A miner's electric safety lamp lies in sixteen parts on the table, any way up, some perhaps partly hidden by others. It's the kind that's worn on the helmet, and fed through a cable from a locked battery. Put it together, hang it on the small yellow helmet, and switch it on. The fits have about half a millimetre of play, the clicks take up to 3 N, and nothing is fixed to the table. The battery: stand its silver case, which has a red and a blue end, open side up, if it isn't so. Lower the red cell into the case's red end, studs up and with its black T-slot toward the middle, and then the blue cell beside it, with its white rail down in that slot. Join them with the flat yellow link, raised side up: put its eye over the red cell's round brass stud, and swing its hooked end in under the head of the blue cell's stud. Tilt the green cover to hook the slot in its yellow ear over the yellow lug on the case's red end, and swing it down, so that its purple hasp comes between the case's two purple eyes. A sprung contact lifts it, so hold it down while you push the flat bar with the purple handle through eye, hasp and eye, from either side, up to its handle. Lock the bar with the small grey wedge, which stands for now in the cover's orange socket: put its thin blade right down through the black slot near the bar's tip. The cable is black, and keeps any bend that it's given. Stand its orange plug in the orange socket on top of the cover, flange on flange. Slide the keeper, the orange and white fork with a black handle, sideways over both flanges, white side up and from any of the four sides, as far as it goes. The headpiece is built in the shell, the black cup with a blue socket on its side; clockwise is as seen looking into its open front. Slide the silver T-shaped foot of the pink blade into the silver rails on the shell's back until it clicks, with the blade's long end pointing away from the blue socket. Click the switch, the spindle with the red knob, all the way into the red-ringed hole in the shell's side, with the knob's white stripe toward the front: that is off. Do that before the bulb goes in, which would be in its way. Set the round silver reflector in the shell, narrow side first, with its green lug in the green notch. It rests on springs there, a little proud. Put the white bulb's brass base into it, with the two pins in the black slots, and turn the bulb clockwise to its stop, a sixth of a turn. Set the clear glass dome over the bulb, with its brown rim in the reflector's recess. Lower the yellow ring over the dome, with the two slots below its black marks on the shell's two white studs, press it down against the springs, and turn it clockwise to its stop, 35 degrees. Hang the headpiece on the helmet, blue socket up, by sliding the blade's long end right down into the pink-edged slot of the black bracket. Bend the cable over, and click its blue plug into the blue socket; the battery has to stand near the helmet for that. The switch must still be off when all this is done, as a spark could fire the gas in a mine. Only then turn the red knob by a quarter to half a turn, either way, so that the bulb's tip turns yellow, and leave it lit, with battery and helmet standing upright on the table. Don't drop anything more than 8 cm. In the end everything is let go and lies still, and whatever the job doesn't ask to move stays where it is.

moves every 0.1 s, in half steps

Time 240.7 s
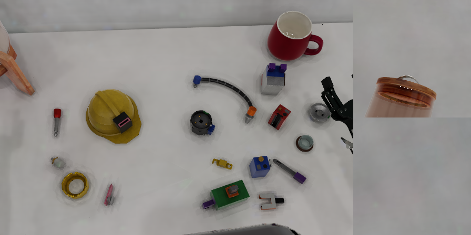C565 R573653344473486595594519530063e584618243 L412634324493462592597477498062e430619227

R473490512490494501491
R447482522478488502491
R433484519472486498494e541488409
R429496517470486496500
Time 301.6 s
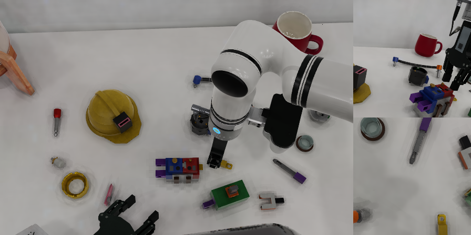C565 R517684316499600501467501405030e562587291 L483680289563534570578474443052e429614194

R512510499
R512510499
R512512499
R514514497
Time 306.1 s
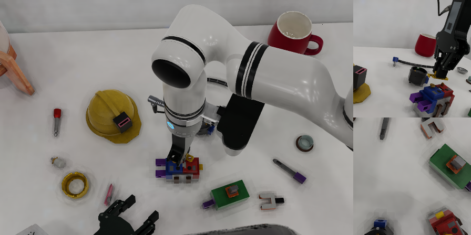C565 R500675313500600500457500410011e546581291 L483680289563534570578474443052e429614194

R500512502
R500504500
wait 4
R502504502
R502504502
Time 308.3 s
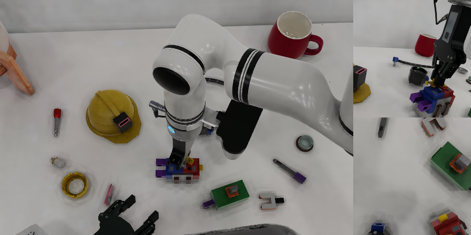C565 R501679313500600500457500410011e545582290 L483680289563534570578474443052e429614194

hold
hold
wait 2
R498500498500486500490
R498500496500472500490
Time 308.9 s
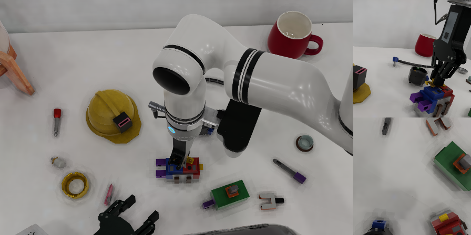C565 R501679313500600500463500407011e545582290 L483680289563534570578474443052e429614194

R498500494498468500490
R498500494498468500490
R498500494500468500490
R498500494500468500490
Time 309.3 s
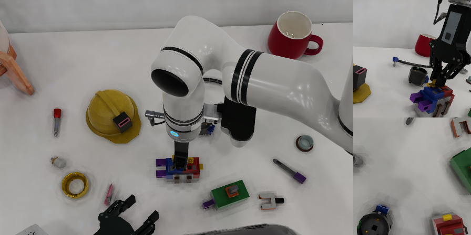C565 R500679313500600500486500401011e545582290 L483680289563534570578474443052e429614194

R500500494500468500490
R500500494500468500490
R500500496500480500490
hold
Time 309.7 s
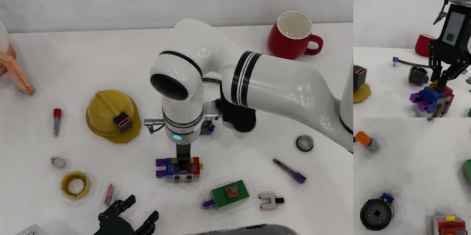C565 R500679312500600500504500400011e545581290 L483680289563534570578474443052e429614194

hold
hold
R500500498500500500517
R500500498500500500517
R500500498500500500514
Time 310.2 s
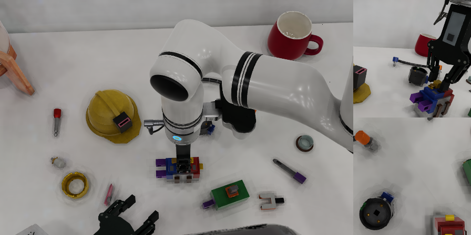C565 R500679312500600500504500400026e545581290 L483680289563534570578474443052e429614194

hold
hold
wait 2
R500472502
R500446502
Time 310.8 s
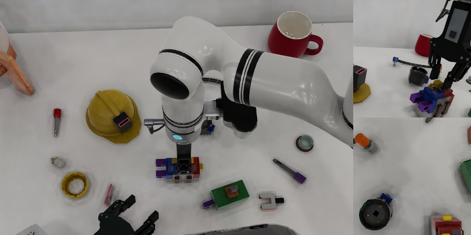C565 R500676311501600500504500400027e548580291 L483680289563534570578474443052e429614194

R526454504502512504500
R556478504502522506500
R579504506502526506500
R577516508502528506500
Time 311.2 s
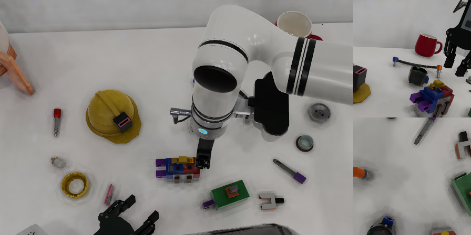C565 R510672312496600502488501401027e562579294 L483680289563534570578474443052e429614194

R566518503502524506500
R566516503502524506500
R568518503503524508500
R569518505502524506500
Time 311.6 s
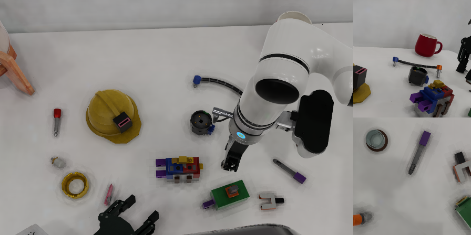C565 R524676312492600504470502405027e578582291 L483680289563534570578474443052e429614194

R568518503502524506500
R568518503502526506500
R566516503502524506500
R562516503502524506500
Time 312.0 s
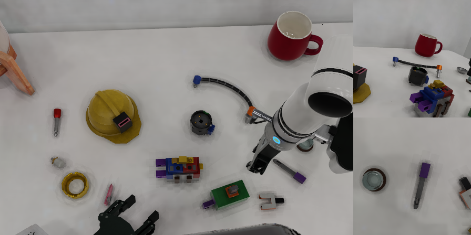C565 R536679312489599507454501411027e591584285 L483680289563534570578474443052e429614194

R560514504502524506500
R554514504502520504500
R540510503502516504500
R532506504502512504500e528510472
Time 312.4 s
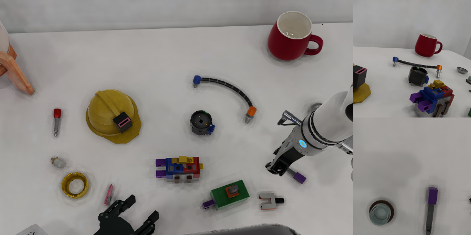C565 R546682313487599510443501418027e600584279 L483680289563534570578474443052e429614194

R526506504502510504500
R524506500500510502500
R518504501500508502500
R514502503500506502500
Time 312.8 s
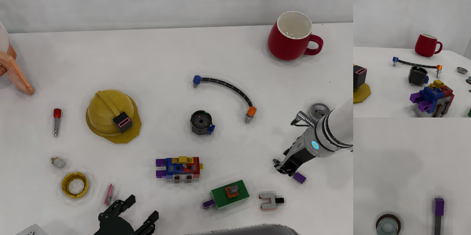C565 R550683313486598511438500421027e603585275 L483680289563534570578474443052e429614194

R514502501500506502500
R514502503502506502500
R514504503502506502500
R508502503
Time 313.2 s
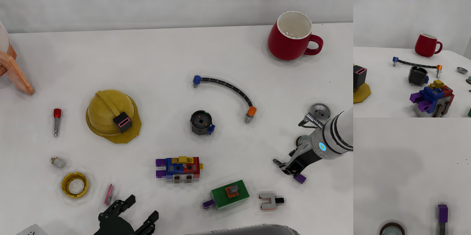C565 R553684313485598512435500424027e605586273 L483680289563534570578474443052e429614194

R504500504
R500498504
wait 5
R504504498
R508506493
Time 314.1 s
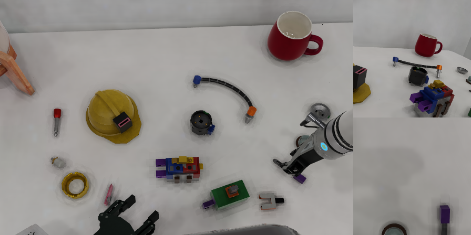C565 R554684313485598513435500424027e606586272 L483680289563534570578474443052e429614194

R508506493
R507508491
R509508491
R507508491
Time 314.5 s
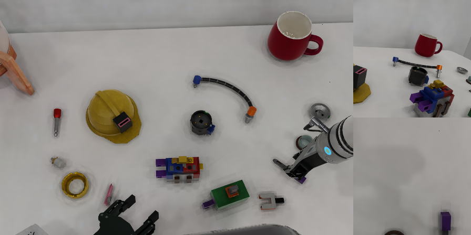C565 R555685312485598513435500424027e607586271 L483680289563534570578474443052e429614194

R507508491
R507508489
R507508489
R508508493
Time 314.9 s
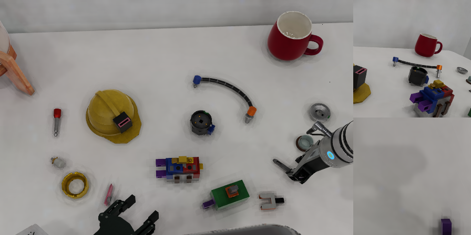C565 R557687310485598513435500424027e608586270 L483680289563534570578474443052e429614194

R508510493
R508510493
R506512494
R506514494
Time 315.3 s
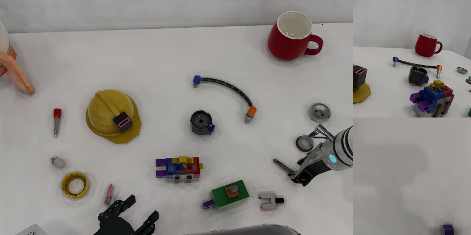C565 R558688310485598513435500424027e608587269 L483680289563534570578474443052e429614194

R504512494
R500512496
R496514498
R498514498
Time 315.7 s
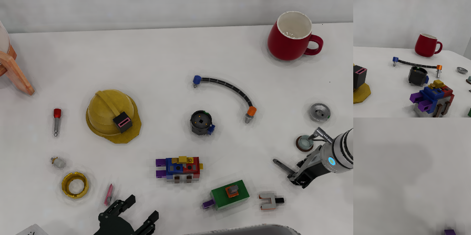C565 R558691310485598513435500424027e608588268 L483680289563534570578474443052e429614194

R498514498
R498516498
R496512498
R496506498
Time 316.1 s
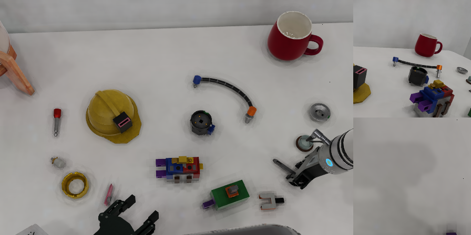C565 R558693310485598513435500424027e607590268 L483680289563534570578474443052e429614194

R498504498
R498502498500500500478
R498502498500500500478
R498502496498500500488
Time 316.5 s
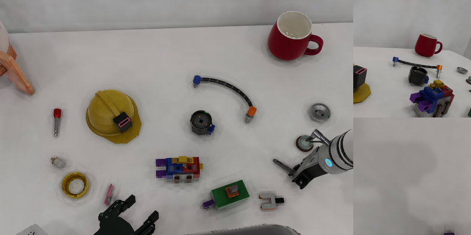C565 R558693310485598513435500424012e607590268 L483680289563534570578474443052e429614194

R498502496498500500495
R498500496498500500495
R498500498500500500495
R500500498
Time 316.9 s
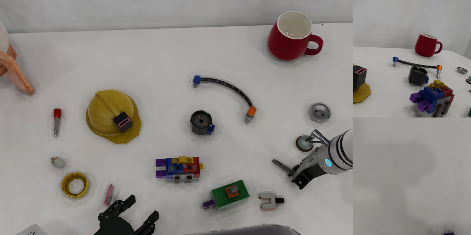C565 R558693310485598513435500424012e607590268 L483680289563534570578474443052e429614194

hold
hold
hold
R500474500 L505482512513508507472
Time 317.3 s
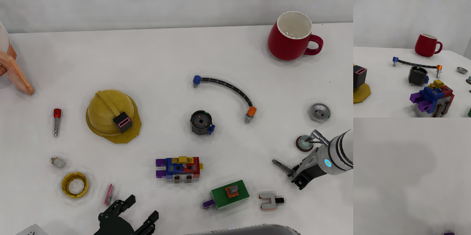C565 R558692309485598512435500424012e607589269 L483680290563533570578476442047e429614195

R500446500 L510464521525516512472
R484434501492510507490 L510454529531520512482
R470438496485518513490 L510456527531520512500
R459454493483522517490 L512458525531520514500
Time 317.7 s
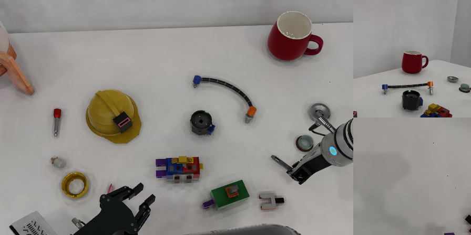C565 R553681307480598506428489431012e609584270 L485671295569524568570497429024e427615200

R459468493481524519490 L514458525531520514500
R457472489479526520490 L512460521531520514500
R453472489480524522490 L511460519531520512500
R449468488480522524490 L513460515531518512500
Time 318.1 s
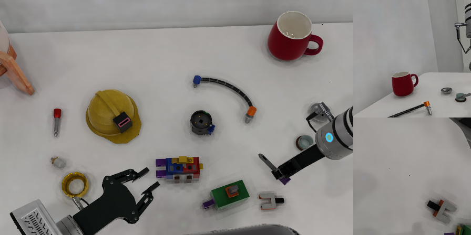C565 R544675304466594497421469447012e608585271 L488663299577516562559521422024e424616206

R451464488480522524490 L515458513531518512500
R449464484478520526490 L515460509531520512500
R449466484478520526490 L513460511533520514500
R449466486478520526490 L515462509533518512500
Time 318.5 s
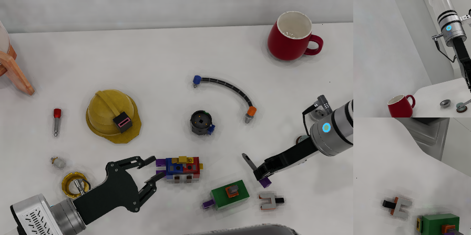C565 R533668301448585489422448465012e608587270 L491654301583510555546544423024e422616213

R451464488478518526490 L514462505533518512500
R453460491480516528490 L516462501531518512500
R453456493480516530490 L514462501531518510500
R454456495480518532490 L516462499533520510500
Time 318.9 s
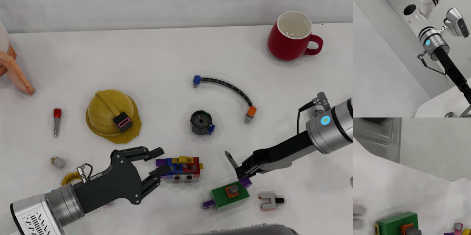C565 R523659299431570484432429483012e607591268 L494646301589505545532564430024e420616219

R456458495482516531490 L514466497533520510500
R458460495482516529490 L514466495533518510500
R458462497480516530490 L514466493533518510500
R464460503482516531490 L513466491533520508500
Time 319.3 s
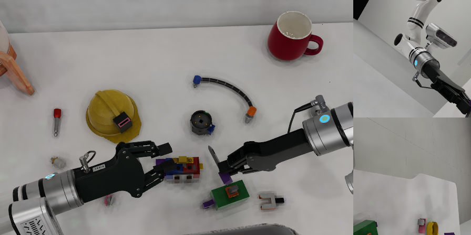C565 R515651298416552485448415500012e605596264 L497639300594501533518581445024e419614226

R468460506484516533490 L513466489533520508500
R477460510485516535490 L513468487533518506500
R481460509485514535490 L513468485535518505500
R483460513486516533490 L513470485535520505500
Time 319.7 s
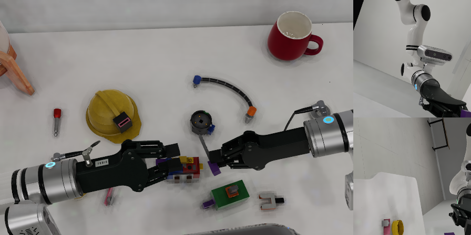C565 R510643300405528490470405514012e601603260 L500633297598499520508593465024e418613232

R481462513486516533490 L511470485533520506500
R485474509488512527490 L505482492518510505500
R488484507492508521490 L502496498506502502500
R493486509493508517490
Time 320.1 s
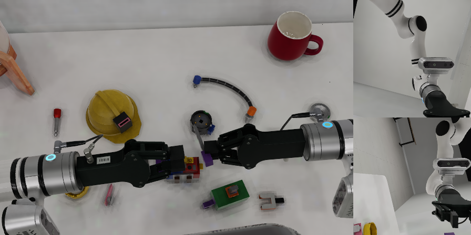C565 R508638302401511496489403522011e597607258 L501630295599499514504597476024e417611235

R493486509493508517490
R494488506497506512490
R496494502
R500496502
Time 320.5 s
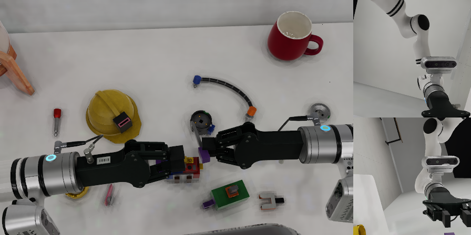C565 R507636302400505499495403525011e595609257 L501630295599499514504597476024e418611235

hold
R500498504
R500498504
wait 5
L512514501
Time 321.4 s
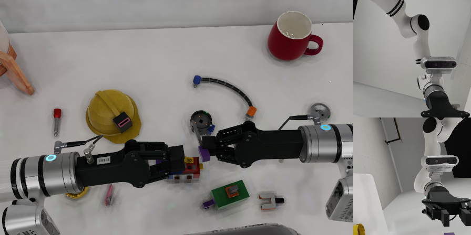C565 R507636303400504499496403525011e595609257 L501630295599499514505597476024e418612236

L524526502500502500500
L526526502
L526512502
L526504500
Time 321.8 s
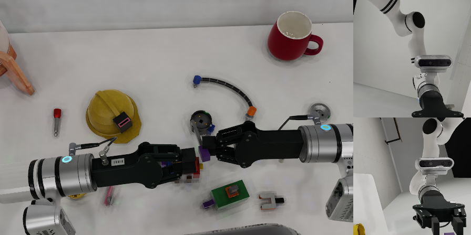C565 R507636303400504499496403525011e595609257 L505634296599499514504597476024e421613238

L524502500
L520500501
L514500501
L514498501
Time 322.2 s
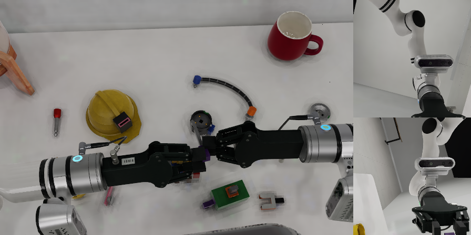C565 R507636303400504499496403525011e595609257 L509635297599499514505597476024e423613238

L514500501
L516500501
L512500499
L508498497
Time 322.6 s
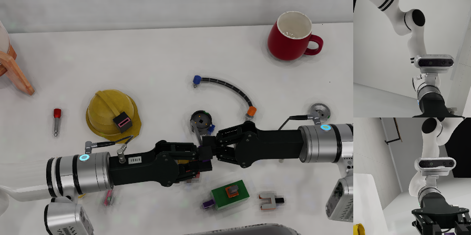C565 R507636303400504499496403525011e595609257 L511635297599499513504597476024e424614239

L504498498
L502500498500500500481
L500502500500500500481
L500502500500500500490
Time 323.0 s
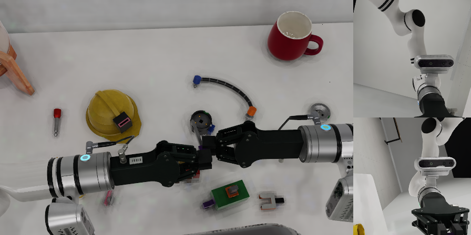C565 R507636303400504499496403525011e595609257 L511635297599499513504597476012e424614239

L500500500500500500494
L500500500500500502494
L500500500500500502494
hold
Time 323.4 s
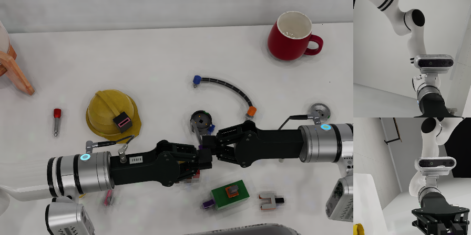C565 R507636303400504499496403525011e595609257 L511634297599499513504597476012e424614238

hold
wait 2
R500502500500500500517
R500502500500500500517
R500500500500500500514
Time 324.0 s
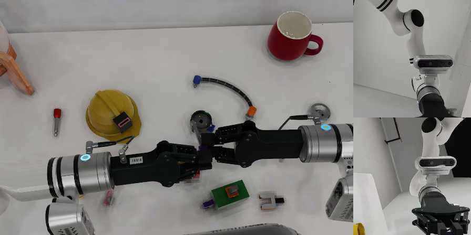C565 R507636303400504500496403525026e595609257 L511635297599500513504597476012e424614238

hold
hold
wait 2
R528500500
R558498500
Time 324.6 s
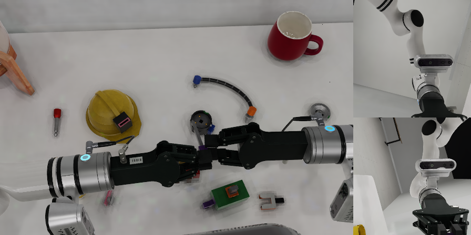C565 R510636302400504499496403525027e595608258 L511635297599500513504597476012e424614238

R558506504512492495526
R542514501525484492526
R518512493529480492517
R503508484527478492500
